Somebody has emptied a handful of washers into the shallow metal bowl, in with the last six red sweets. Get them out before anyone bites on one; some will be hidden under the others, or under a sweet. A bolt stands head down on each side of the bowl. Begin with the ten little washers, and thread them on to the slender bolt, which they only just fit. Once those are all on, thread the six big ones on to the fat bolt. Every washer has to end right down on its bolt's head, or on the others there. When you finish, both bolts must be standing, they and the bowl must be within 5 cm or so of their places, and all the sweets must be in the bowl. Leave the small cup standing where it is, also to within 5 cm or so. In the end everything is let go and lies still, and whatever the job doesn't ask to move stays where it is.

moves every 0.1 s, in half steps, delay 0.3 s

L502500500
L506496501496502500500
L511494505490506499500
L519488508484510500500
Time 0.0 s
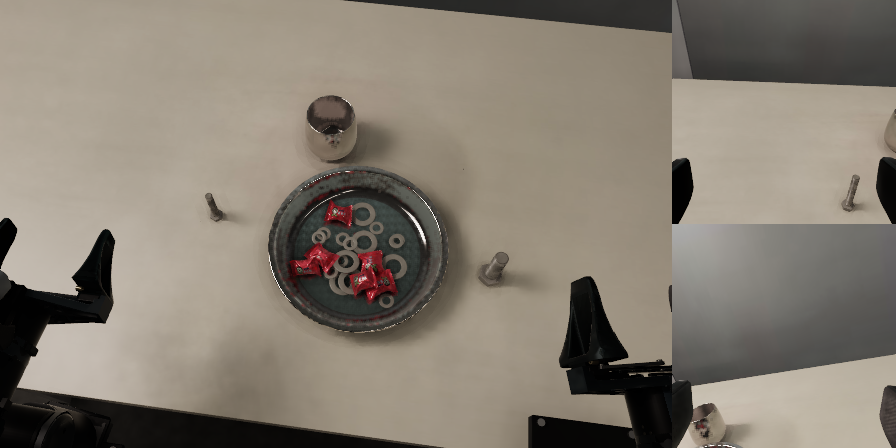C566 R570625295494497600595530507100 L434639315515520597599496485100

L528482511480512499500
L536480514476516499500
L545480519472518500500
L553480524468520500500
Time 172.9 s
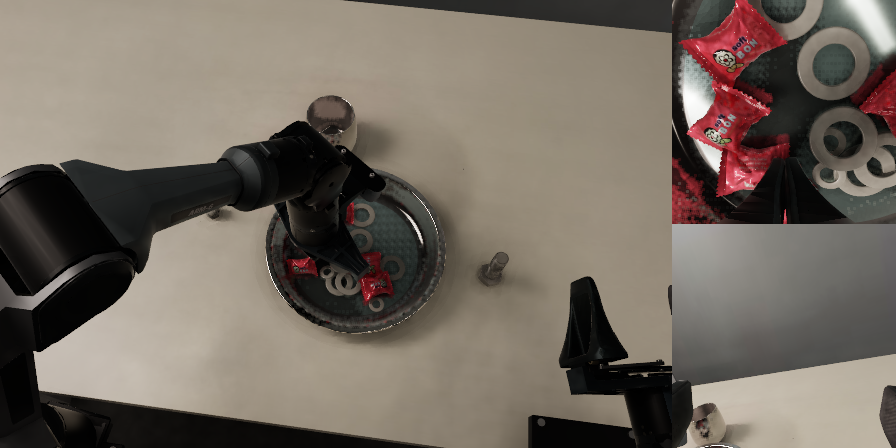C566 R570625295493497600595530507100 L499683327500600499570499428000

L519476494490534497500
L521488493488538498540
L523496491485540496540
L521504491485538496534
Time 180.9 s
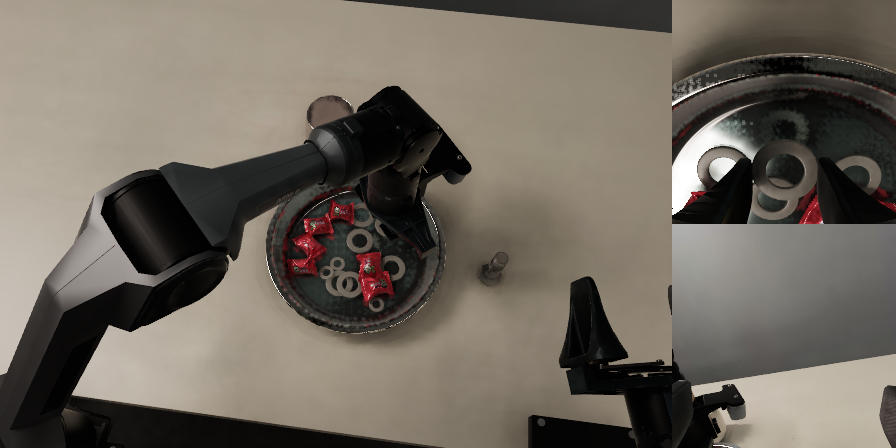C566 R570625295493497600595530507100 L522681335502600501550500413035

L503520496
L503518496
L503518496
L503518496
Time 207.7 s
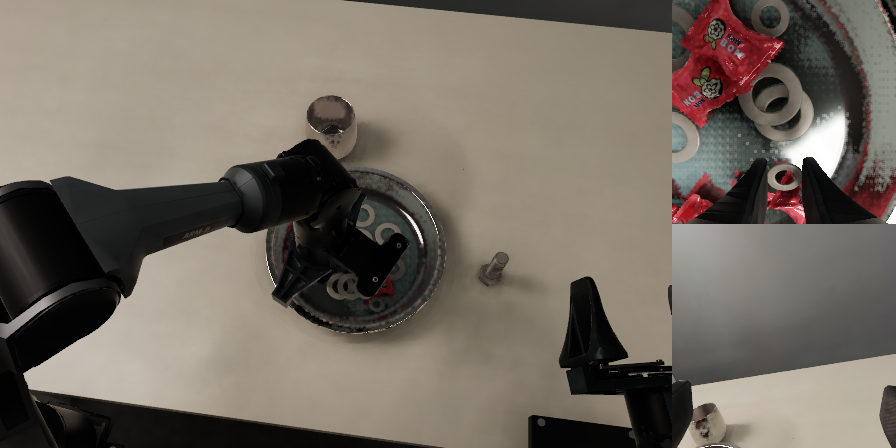C566 R570625295493497600595530507100 L501681319499600500443500418018

L489464507505502507500
L475428513512504517500
L453430526515504522500
L434452537515504524500
L421476542513504525500
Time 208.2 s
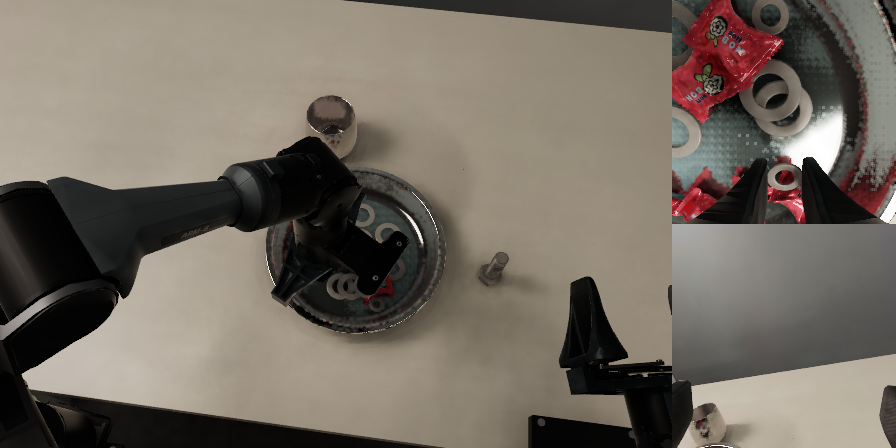C566 R570625295493497600595530507100 L500678319497600501443500418018

L441490532508502517500
L438494532508502517500
L430494535508502519500
L417492543511504523500
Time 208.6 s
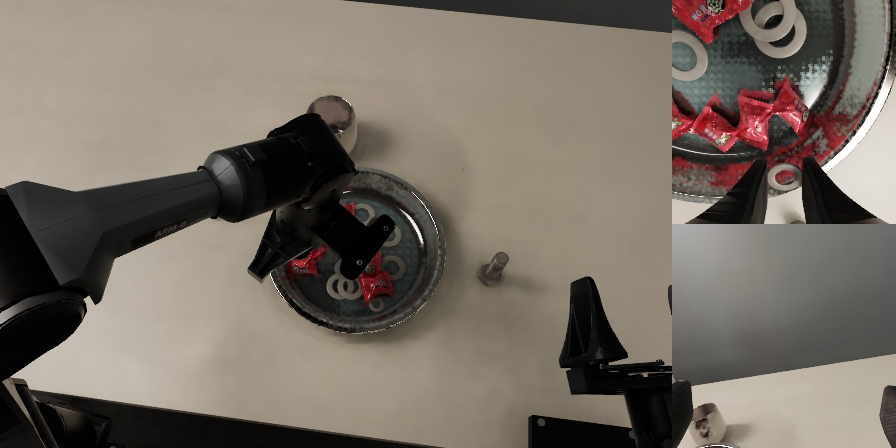C566 R570625295493497600595530507100 L492670325486599511440500420018

L436496532508504519500
L437496530506504519500
L439496528506502517500
L435496528506502517500
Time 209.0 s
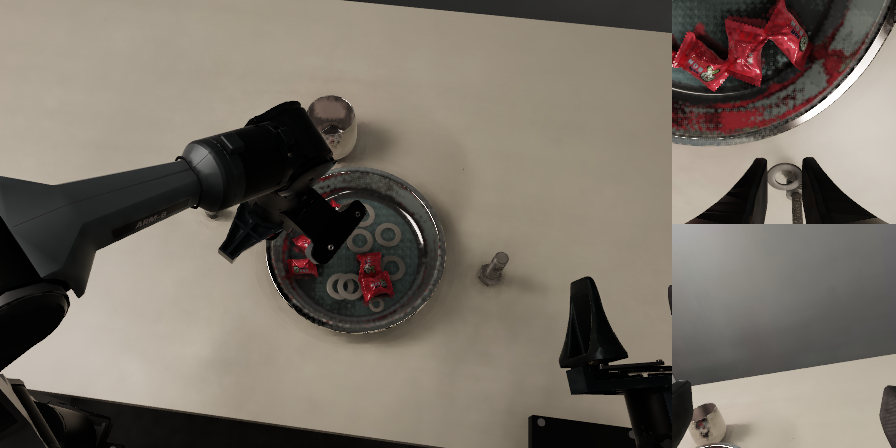C566 R570625295493497600595530507100 L481667332477596517440500420018

L441496526506502517500
L450498520504504514500
L467502512501502510500
L473510509499502506500
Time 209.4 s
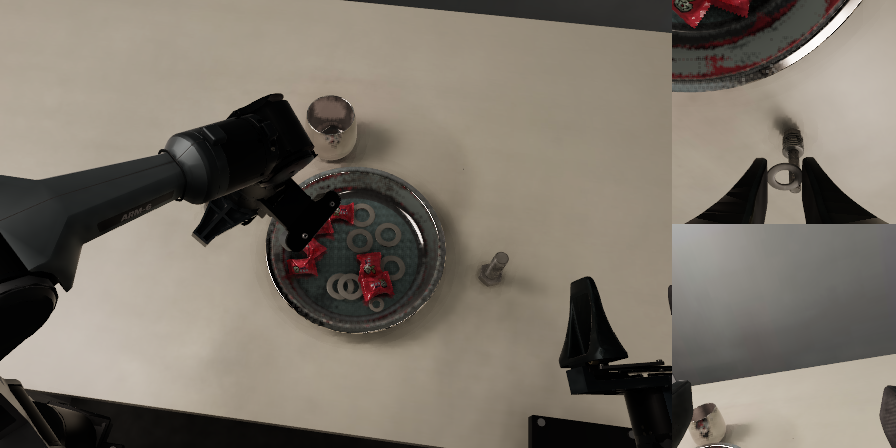C566 R570625295493497600595530507100 L474666336470593522439499420018

L477514507
L477518507
L483518508
L485518508
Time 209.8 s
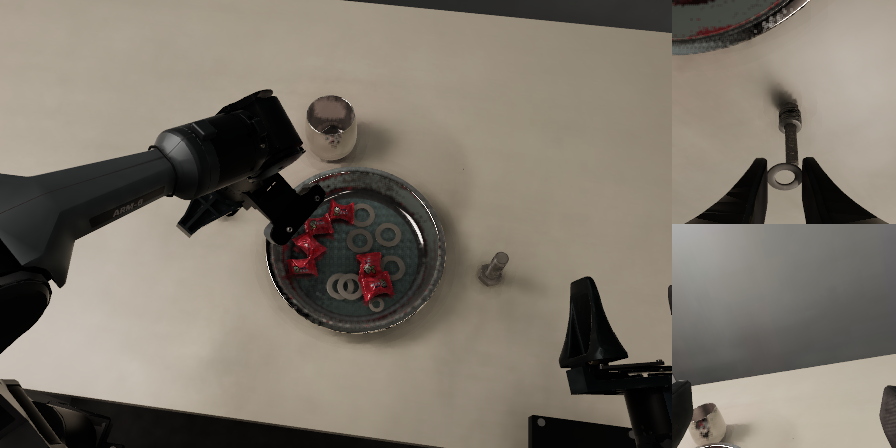C566 R570625295493497600595530507100 L469666338467591523439498421018

L485520508
L483522508
L485520508
L491518505
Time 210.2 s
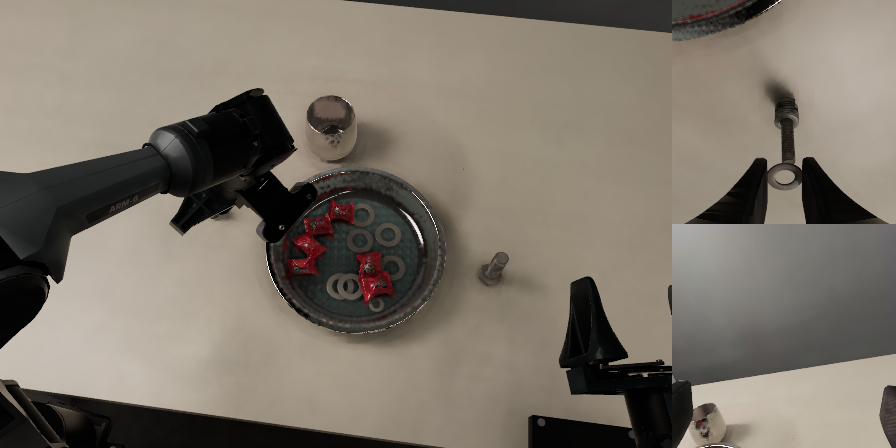C566 R570625295493497600595530507100 L467667339466591523439498421018

L492516503
L494514501
L494514501
L494516499
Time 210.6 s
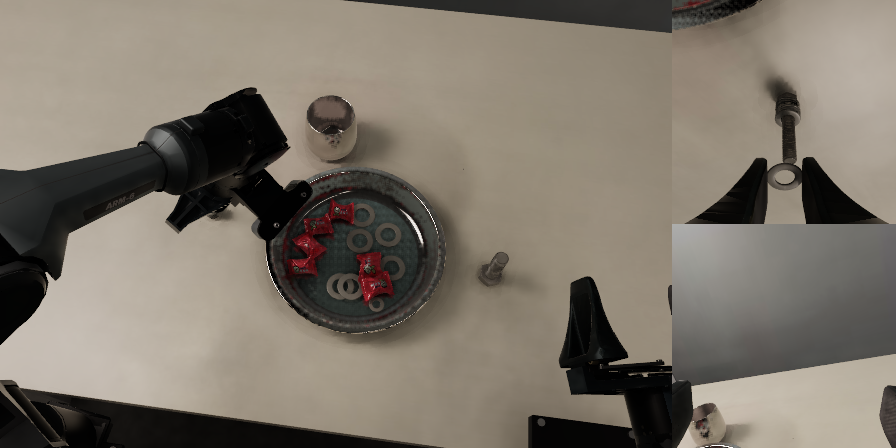C566 R570625295493497600595530507100 L466668340467591524439499421018

L494514499
L496510499
L498504500
hold
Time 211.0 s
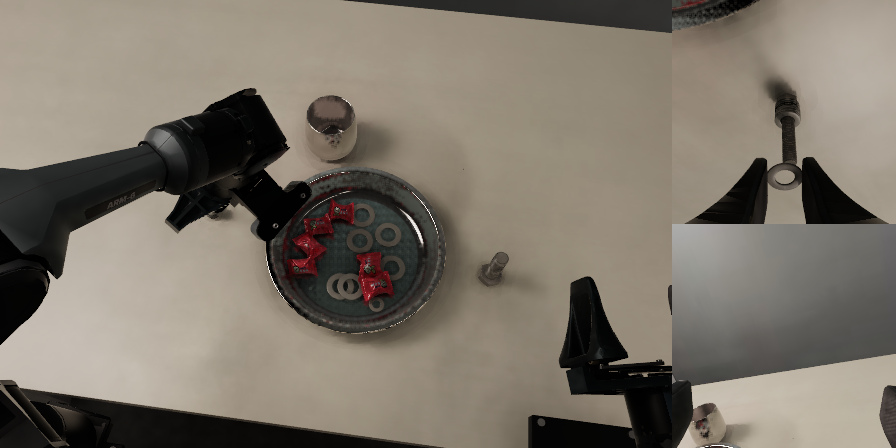C566 R570625295493497600595530507100 L466669340467591523439498421018

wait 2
L496504502
L494510503
L494510503
L493510505
L493508505
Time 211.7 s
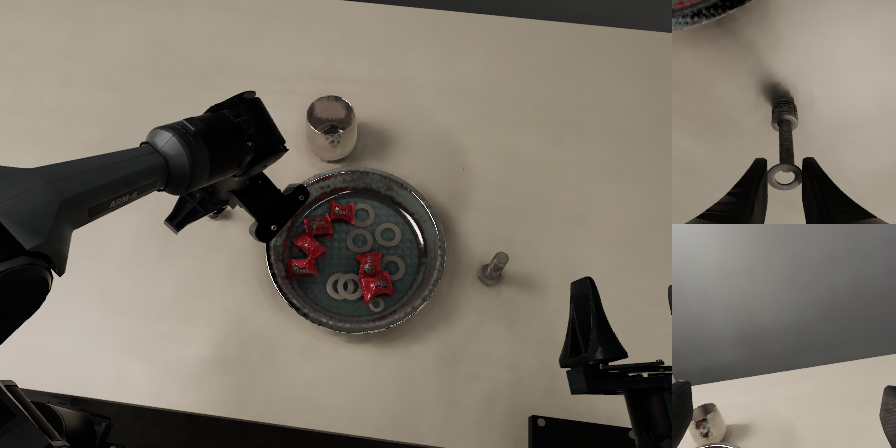C566 R570625295493497600595530507100 L465670340466591523438497421018

L491508507
L491508505
L493508505
L495508505
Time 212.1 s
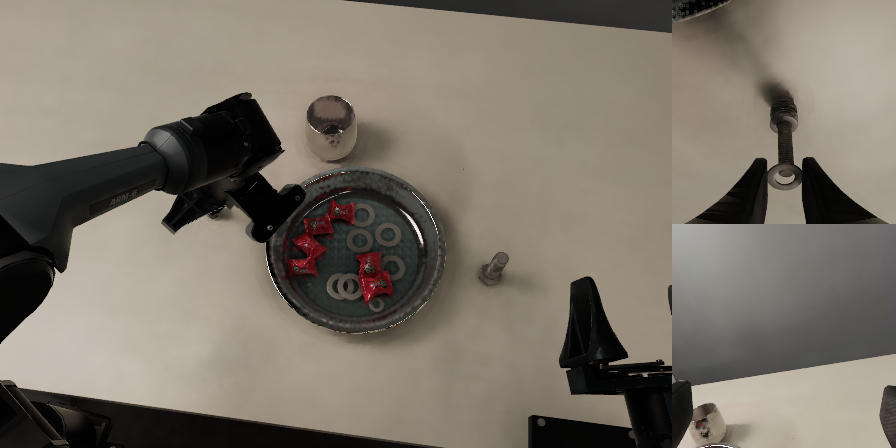C566 R570625295493497600595530507100 L464671341466591523439497421018

L495506505
L495506505
L496504502
L498504500
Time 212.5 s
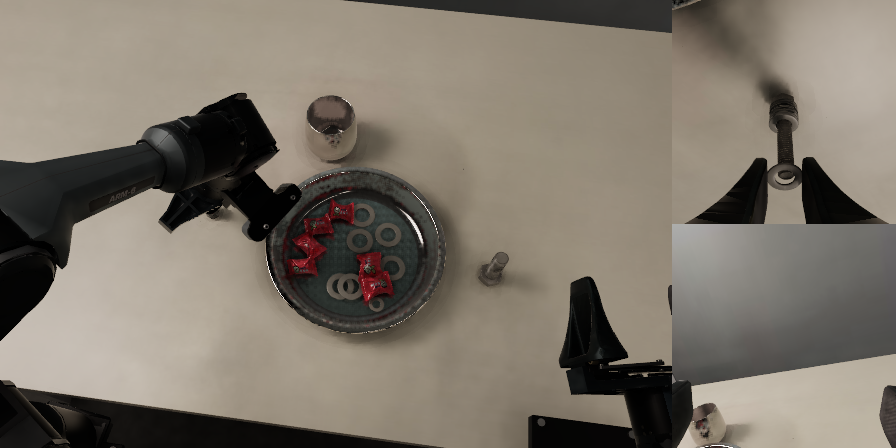C566 R570625295493497600595530507100 L463672342466591523438497421018

L500508498
L502510498
L501514496
L501516496
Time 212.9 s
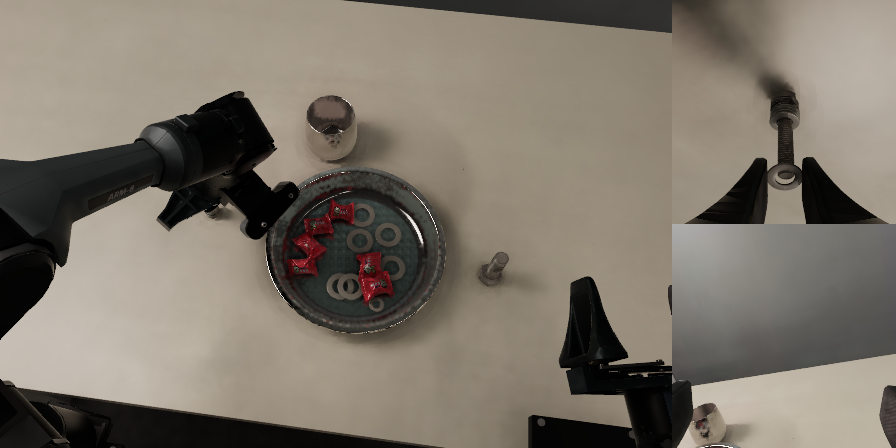C566 R570625295493497600595530507100 L462672343466591523438497421018

L501516494
L501516494
L501516494
L503508496
L503504496
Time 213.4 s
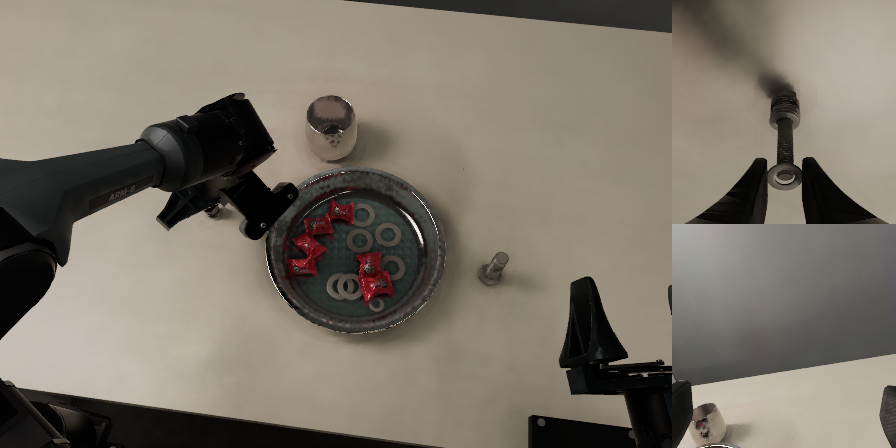C566 R570625295493497600595530507100 L462673343466591524438497422018

L503502496
L502502498
hold
hold
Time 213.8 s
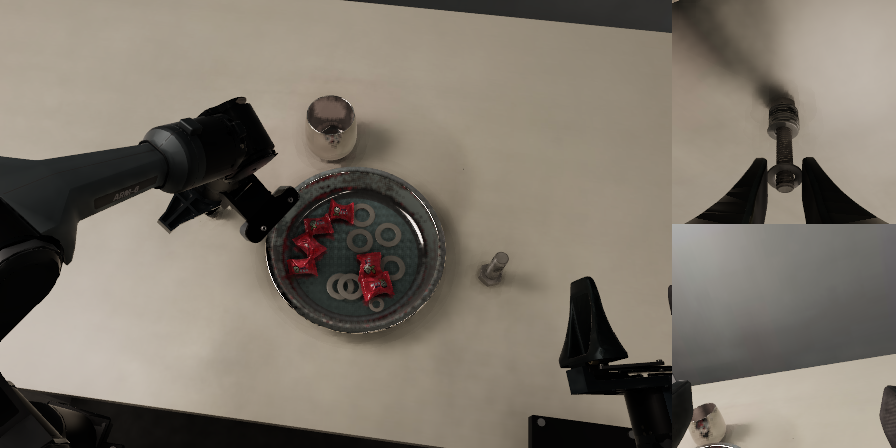C566 R570625295493497600595530507100 L462675343466591523438496422018

hold
L502504498
L503510496
L502514498
L502518498
L502516500
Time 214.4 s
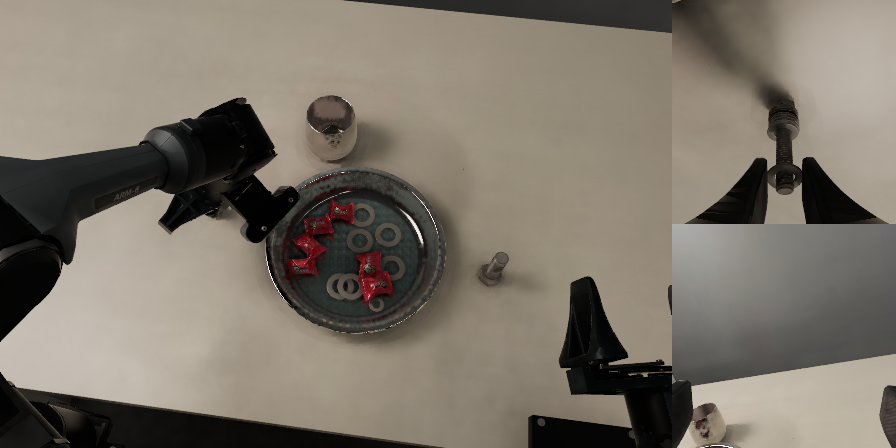C566 R570625295493497600595530507100 L462675343466591523438497421018

L502516500
L502510500500502500514
L500504502500502502509
hold
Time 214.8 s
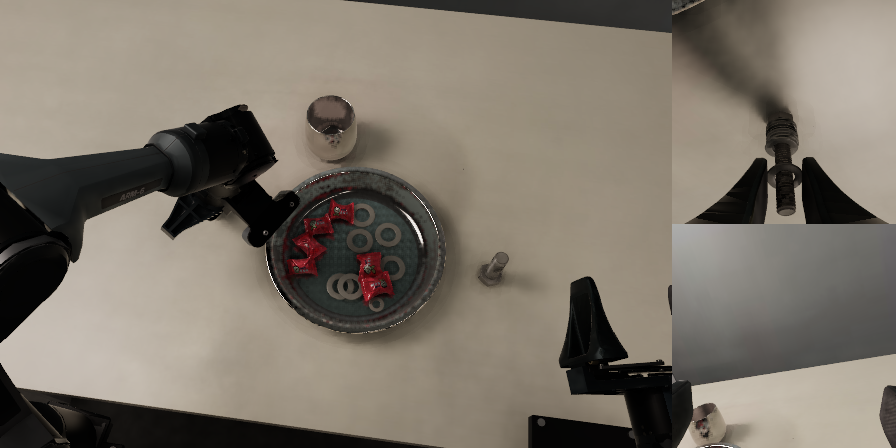C566 R570625295493497600595530507100 L462678342466591522439497421018

hold
hold
L500496502
hold
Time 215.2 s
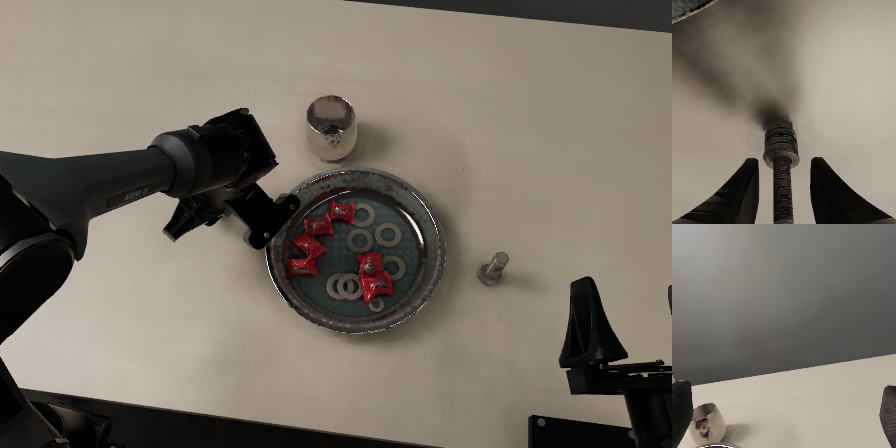C566 R570625295493497600595530507100 L462679342466592522439496421027

L513478490
L524458481
L544454468498504496500
L563454458495508493500
L558468461493508491500
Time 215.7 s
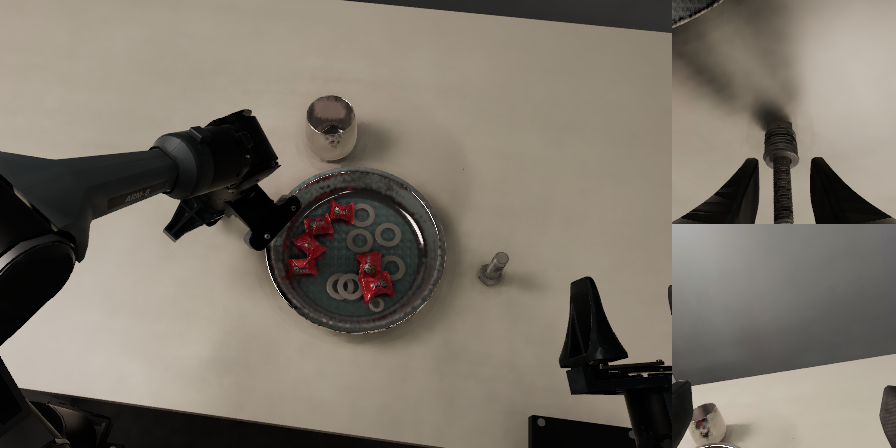C566 R570625295493497600595530507100 L463678341465591522438495422027

L563480458489514489500
L569490457484518488500
L573494455484520488500
L577498452482522488500
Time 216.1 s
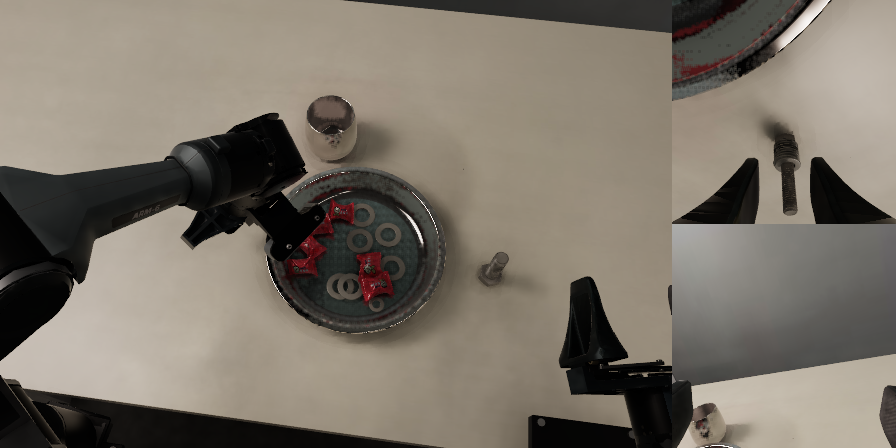C566 R570625295493497600595530507100 L471673336467592522435495424027

L578502450480522488500
L575504452482522488500
L576504450482522486500
L578504450482524486500
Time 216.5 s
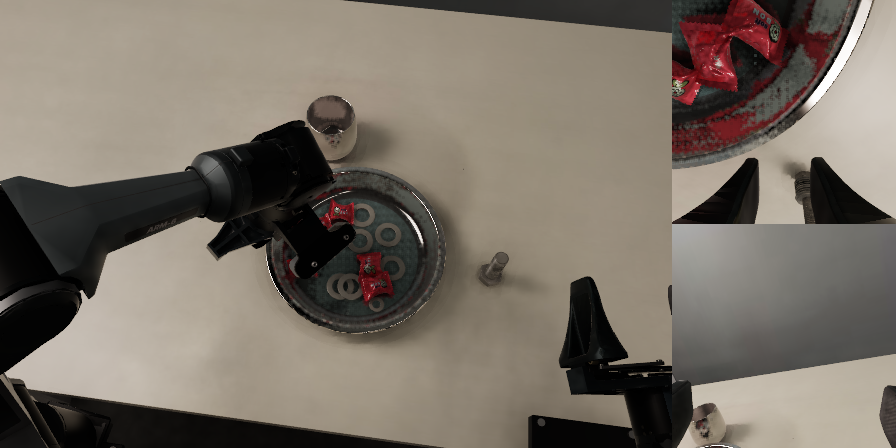C566 R570625295493497600595530507100 L482673330475595518426494433027

L577504452482522486500
L577504452484524486500
L574504450484524486500
L573504453486522488500
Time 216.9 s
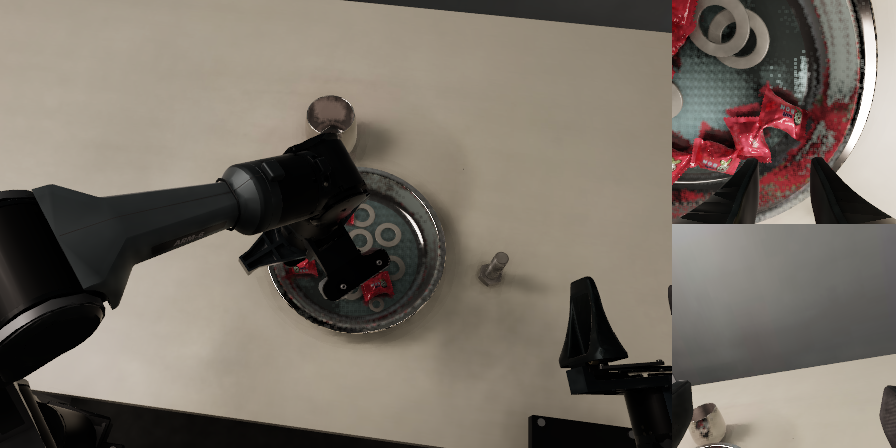C566 R570625295493497600595530507100 L494674322484598512418493443027

L554502467489516489500
L545500472491512491500
L539498475493512491500
L539498475493512491500
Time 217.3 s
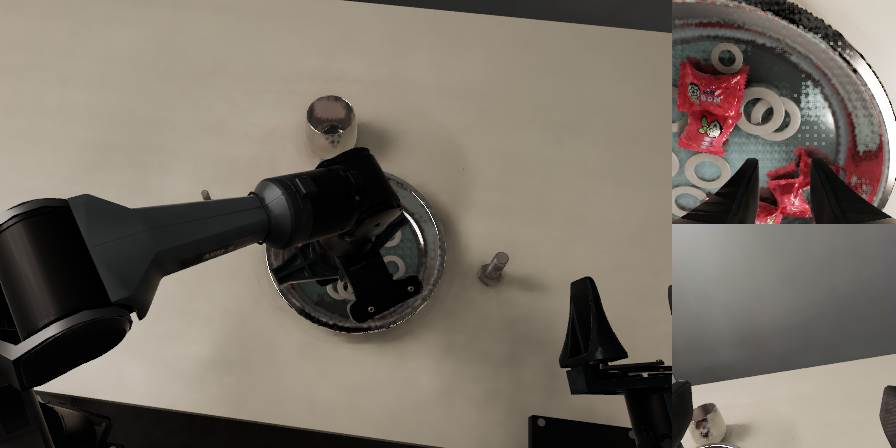C566 R570625295493497600595530507100 L505675316491599507411495454027

L537498477493510491500
L532498482495508493500
L528498484495506493500
L526498485495506493500
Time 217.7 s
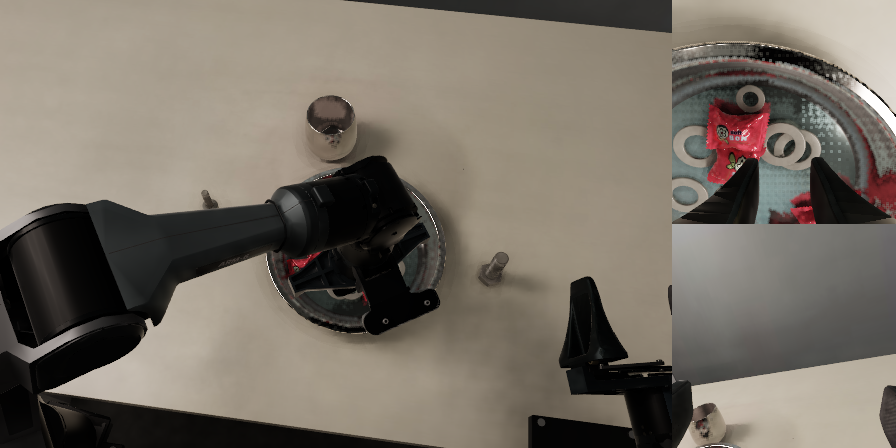C566 R570625295493497600595530507100 L511675312494600504408496460027

L527498487495506493500
L527498487495506493500
L523498489497506492500
L517496492497504494500
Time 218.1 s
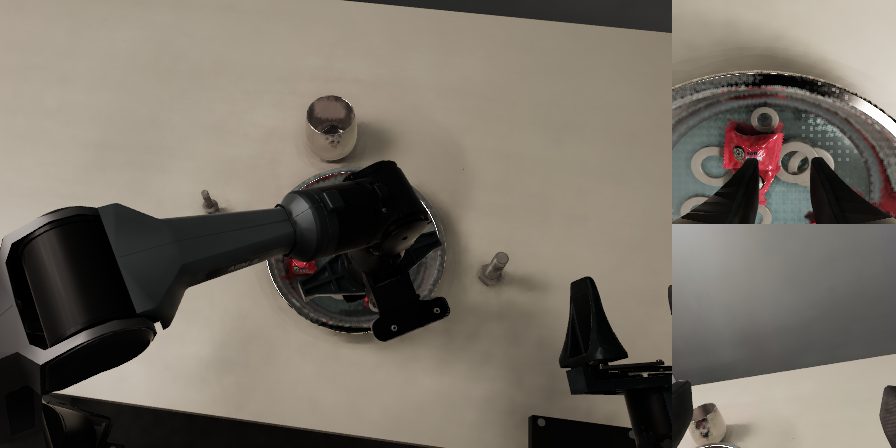C566 R570625295493497600595530507100 L514675310496600502407497463027

L513496494497502494500
L511496495
L512496497
L512496497
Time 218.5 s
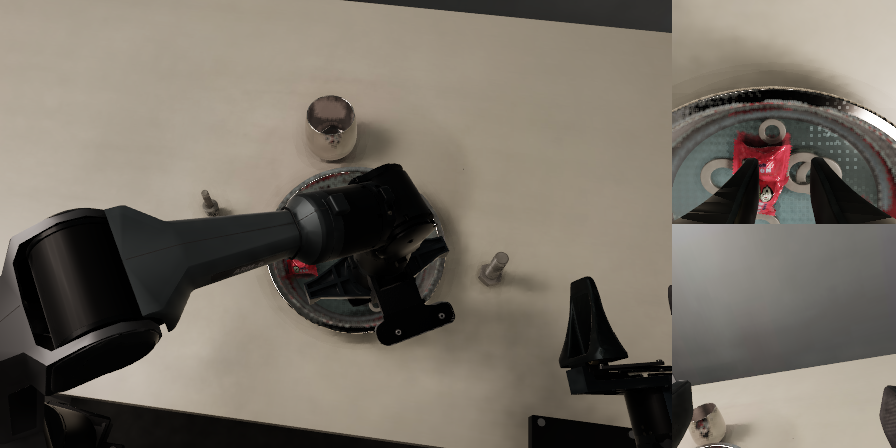C566 R570625295493497600595530507100 L516676309497600501406498466027

L510496497
L506498499
hold
hold
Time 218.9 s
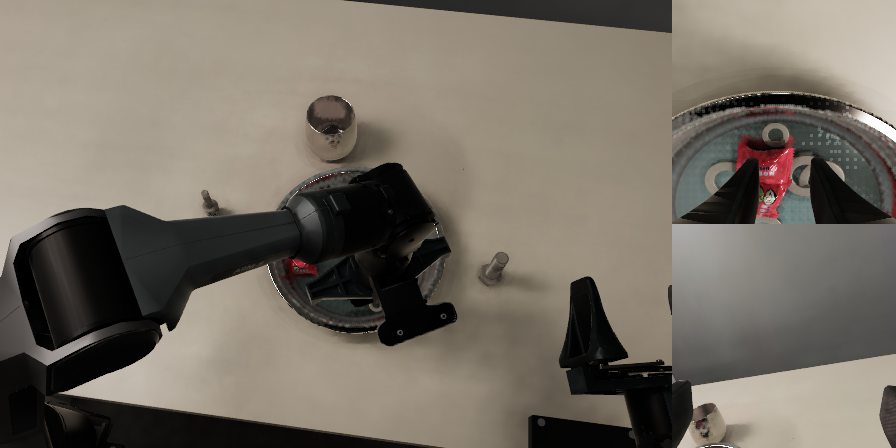C566 R570625295493497600595530507100 L516675308498600500406499466027

hold
hold
L502512500500500500473
L502524498500500500473
L503534496500500500487
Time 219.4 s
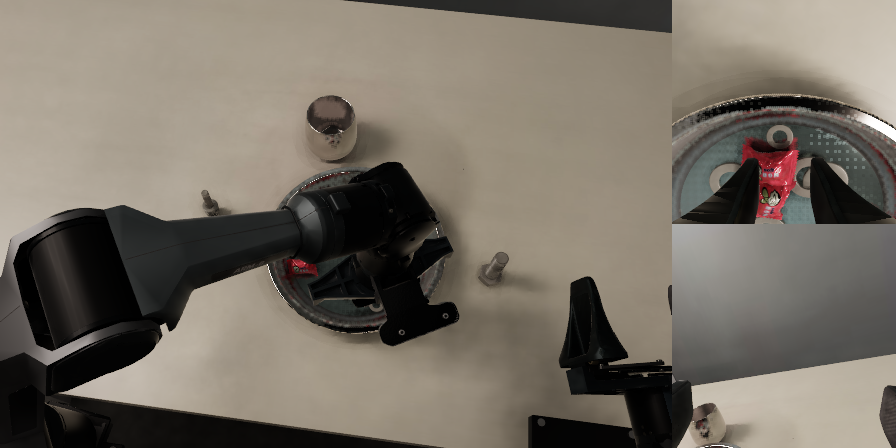C566 R570625295493497600595530507100 L517675308499600500406499466027

L501540494
L497538494
L497534494
L495526495
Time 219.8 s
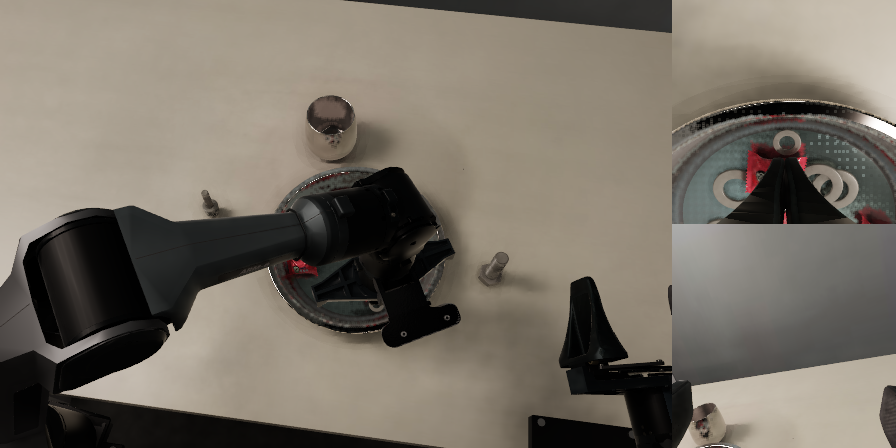C566 R570625295493497600595530507100 L518678309500600501406501466000

L495522495
L493520495
L493520495
L491516495
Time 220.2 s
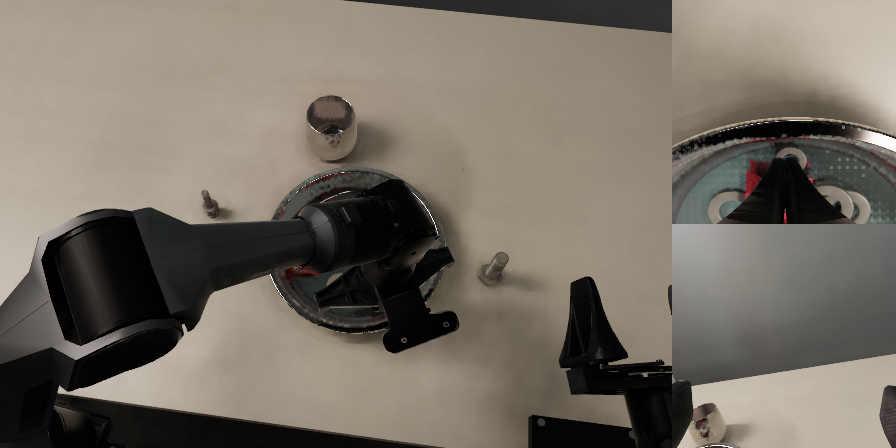C566 R570625295493497600595530507100 L519683308501600501406501466000

L493510495
L490506499
L488506503
L487506508
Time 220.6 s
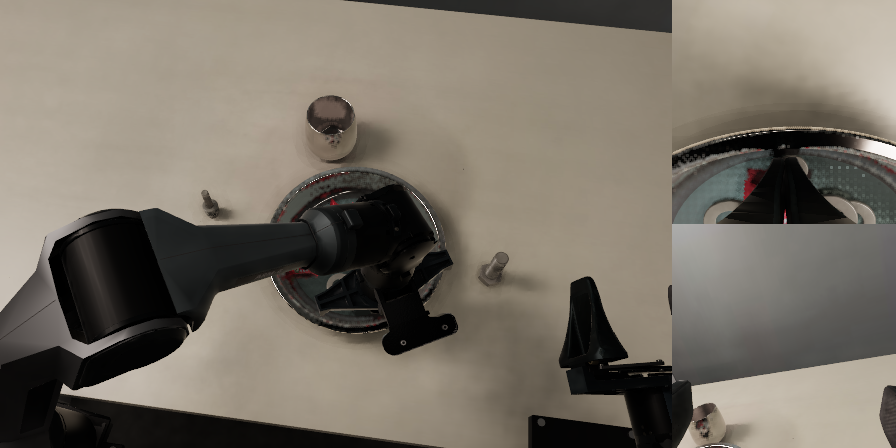C566 R570625295493497600595530507100 L519685308501600501406501466000

L487506510
L485506512
L486506514
L487504510
L489504505
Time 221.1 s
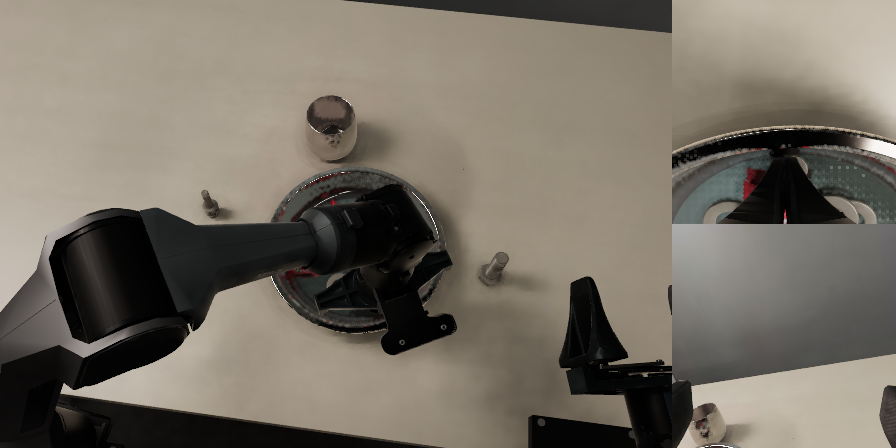C566 R570625295493497600595530507100 L519685309501600501406501467000

L492496499
L495486493
L495472491
L497460490
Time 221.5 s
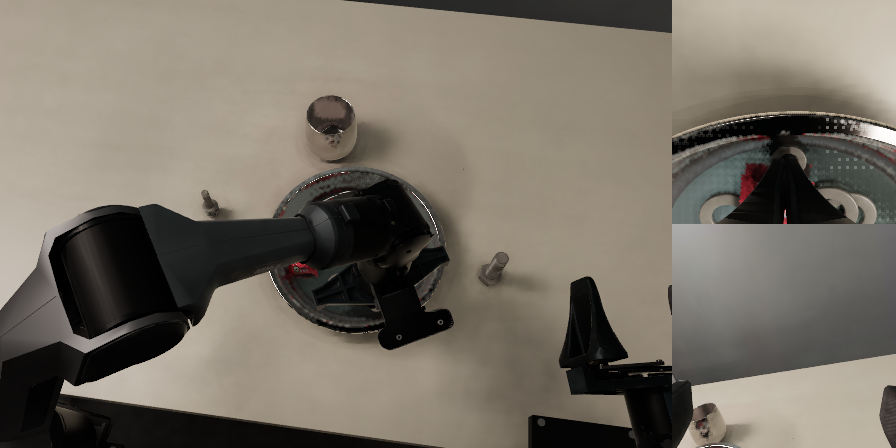C566 R570625295493497600595530507100 L518685310500600501406501467000

L497448492500498502527
L499444490500498500527
L497458492500498502519
L495472495
L496484497
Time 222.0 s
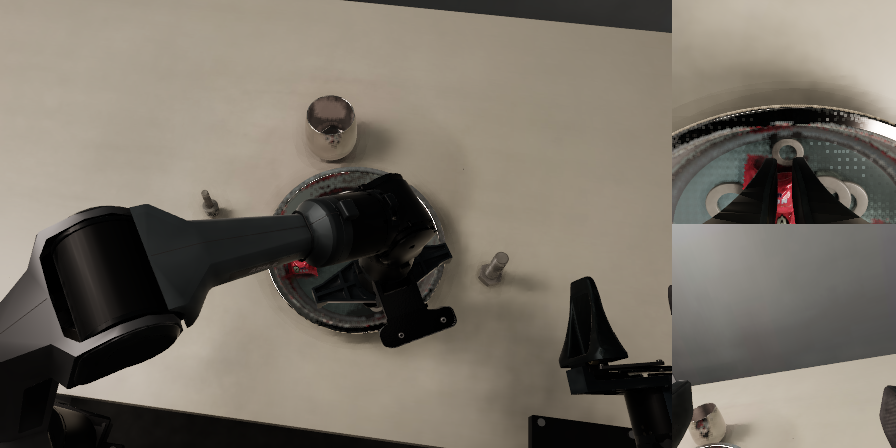C566 R570625295493497600595530507100 L518681309500600500406500467016

L494488499
L494488499
L494488499
L496490499
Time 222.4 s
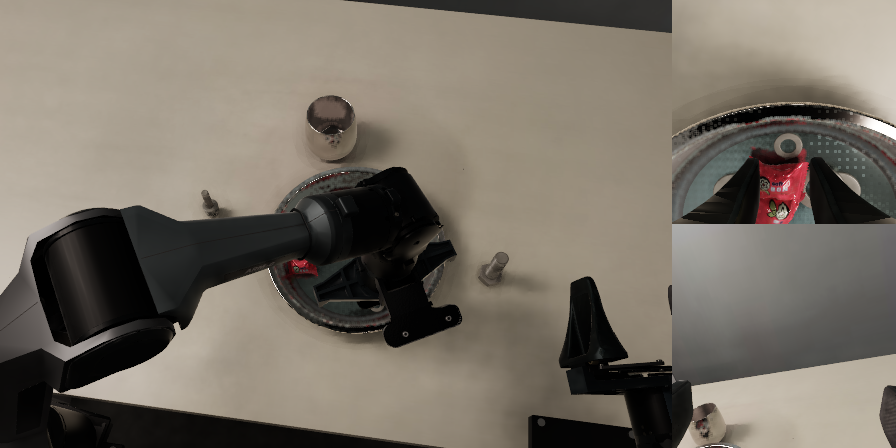C566 R570625295493497600595530507100 L518678309500600500406500467027

L496494500
L498496502
hold
hold
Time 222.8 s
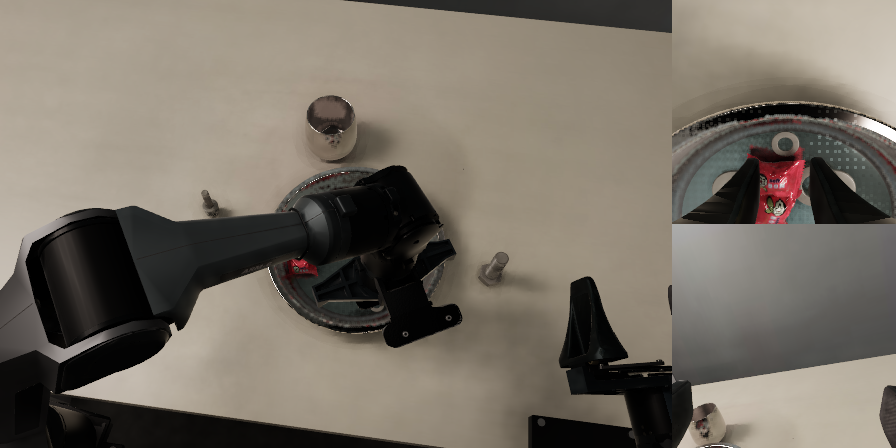C566 R570625295493497600595530507100 L518677308499600500406499466027

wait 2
L500506502
L500512502500502498500
L498514502
L498520502
L498524502
L498524502500504500500
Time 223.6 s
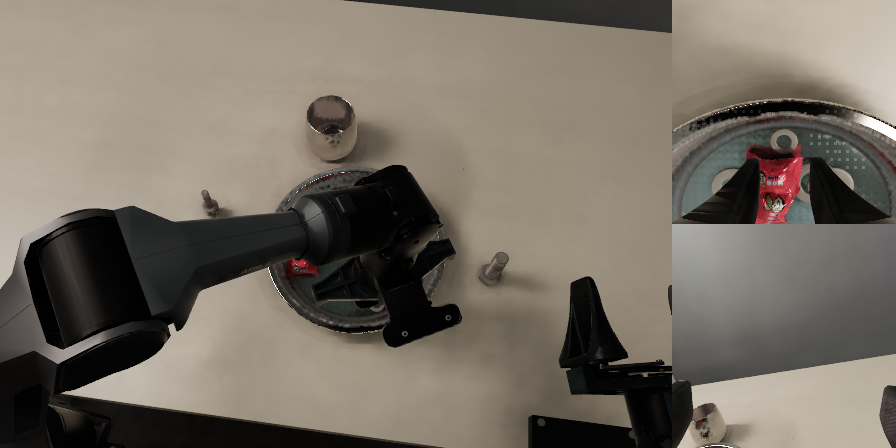C566 R570625295493497600595530507100 L518677308499600500406499466027

L498526502
L498530502
L496532500
L496536500
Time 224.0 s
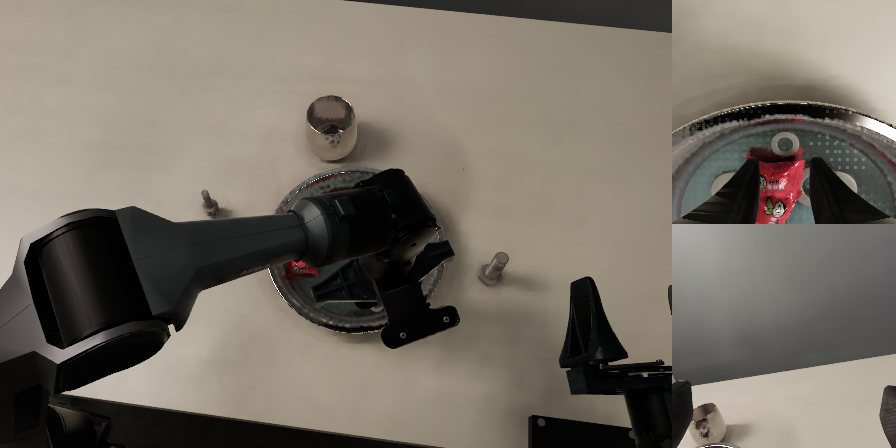C566 R570625295493497600595530507100 L518678309500600501406500467027

L494536501
L494534501
L496534500
L496536500
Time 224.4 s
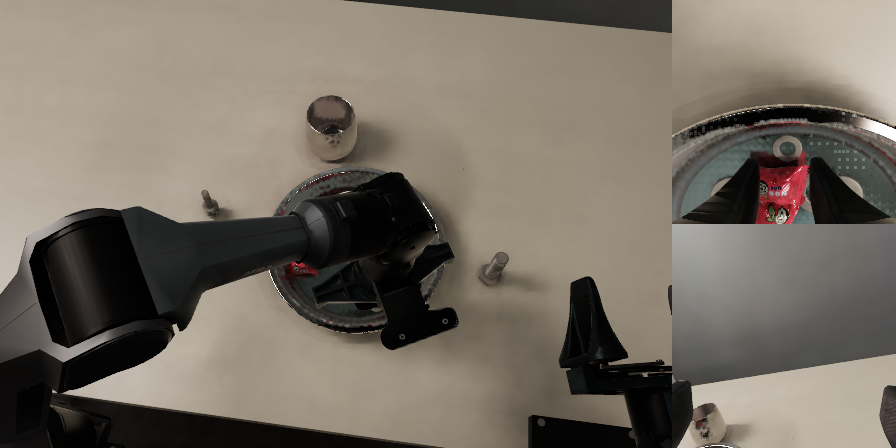C566 R570625295493497600595530507100 L518680309500600501405501468027

L496534499
L494534499
L494532499
L496530499
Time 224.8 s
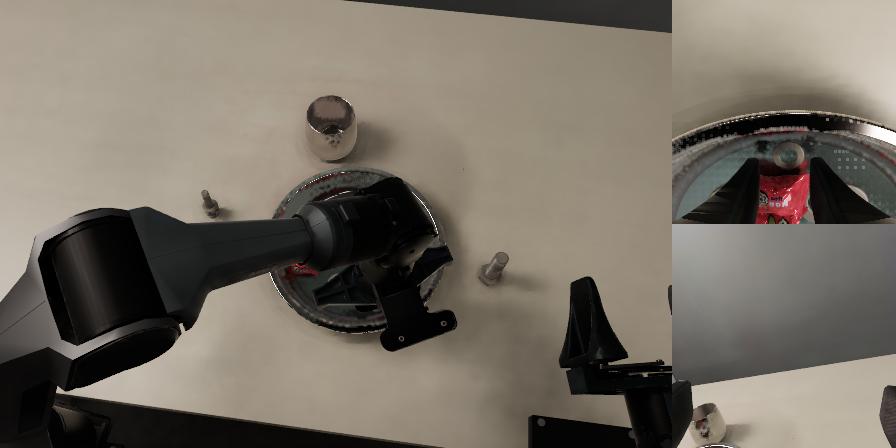C566 R570625295493497600595530507100 L518682309500600501405501468027

L496530500
L494528501
L494524499
L494522499
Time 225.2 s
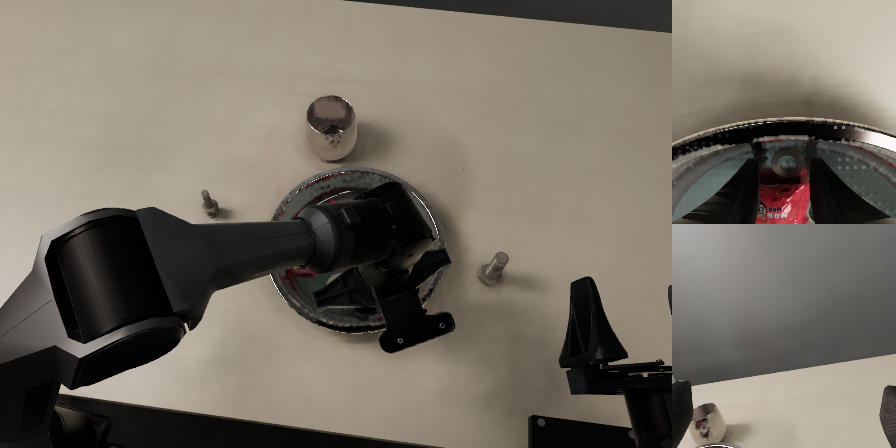C566 R570625295493497600595530507100 L518684309500600501405501468027

L494520499
L494520499
L494520499
L496516499
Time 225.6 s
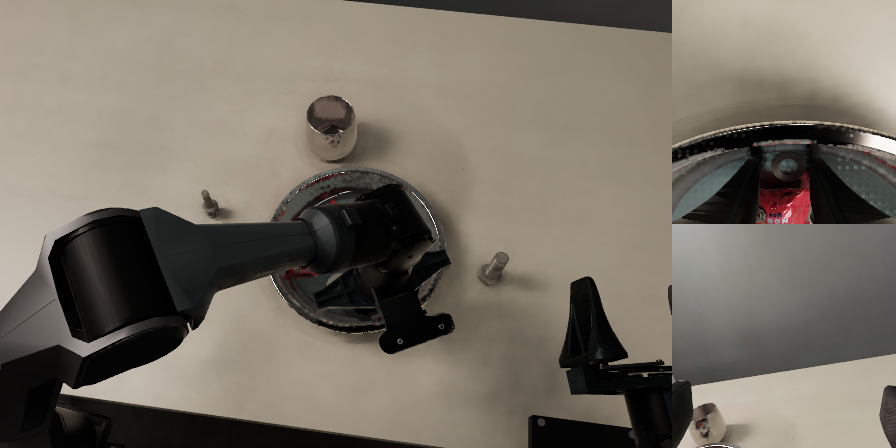C566 R570625295493497600595530507100 L518685309500600501405501468027

L498510498
L500506498
L500506498
L500506498
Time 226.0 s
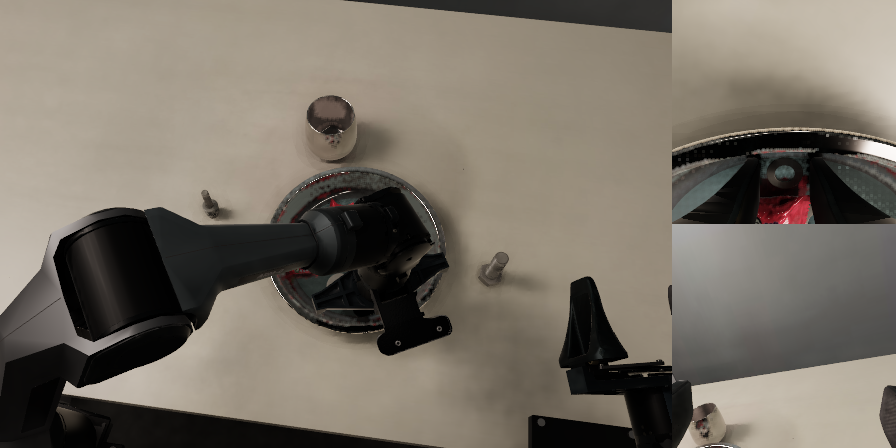C566 R570625295493497600595530507100 L518687309499600501405500468027

L500506498
L500506498
L500506498
L500506498500498500485
L500506500500498500485
L498506500500498500492
L498506500500500500495
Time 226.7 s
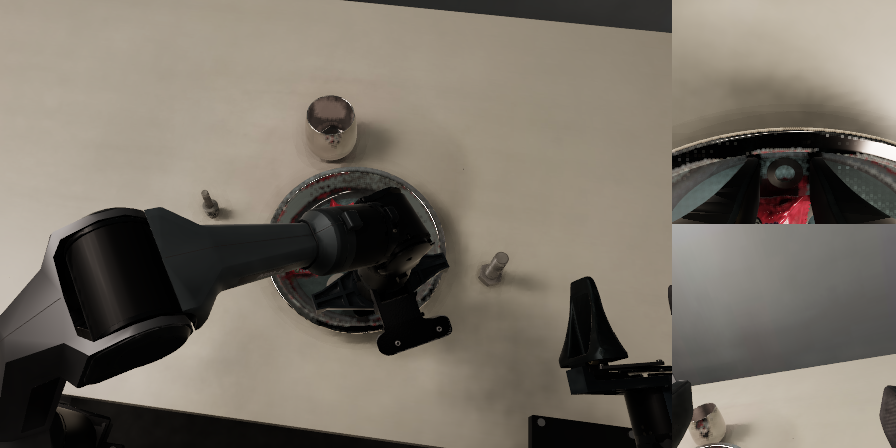C566 R570625295493497600595530507100 L518687309500600501405500469024

L498498498500500500495
L498492498500500500495
L498472498500498500505
L498454498
L498456498
L500458500
L506462503
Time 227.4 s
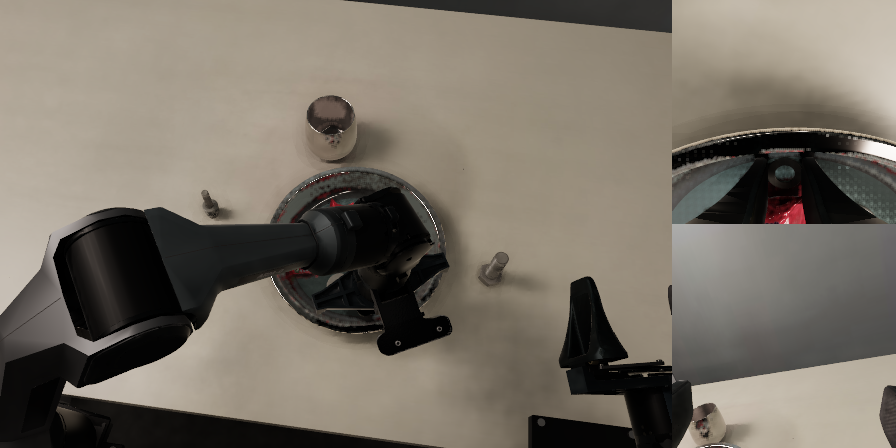C566 R570625295493497600595530507100 L518687309499600501405500469018

L506466503
L506466503
L506472503
L504484501
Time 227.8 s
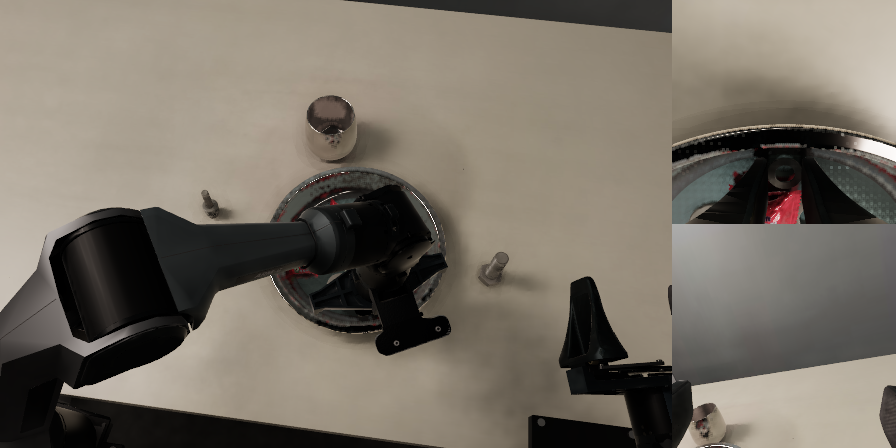C566 R570625295493497600595530507100 L517685308498600500405498469018

L500494500
hold
hold
hold
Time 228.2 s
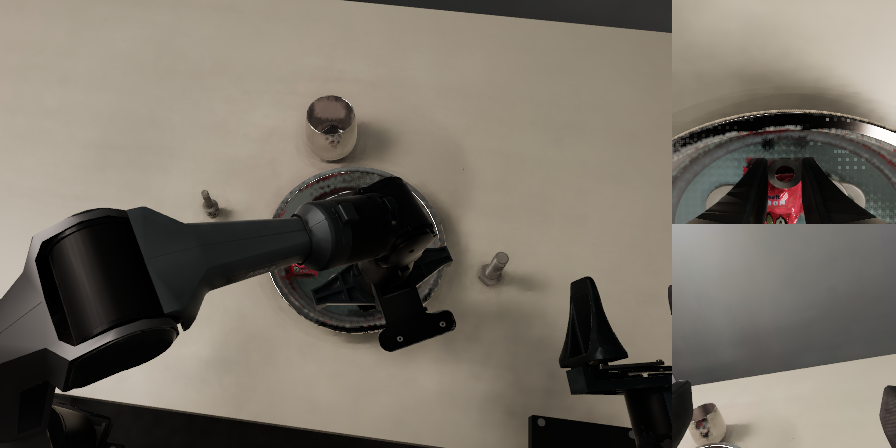C566 R570625295493497600595530507100 L518681309500600501405500468018

hold
L487468506502492504500
L477432511505482507500
L455434526507476509500
L437450540509474509500
L426474550509476509500
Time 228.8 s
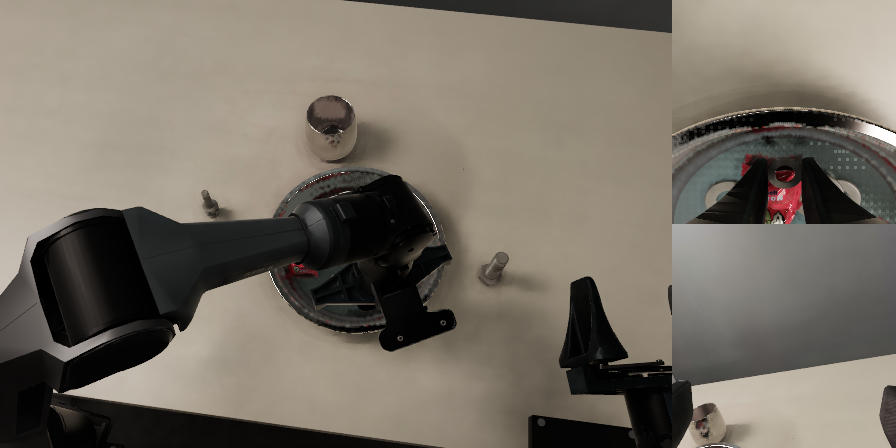C566 R570625295493497600595530507100 L517679308499600501406500466018

L416488551509476509500
L415492549509478509500
L415492549509478509500
L420492550511478507500
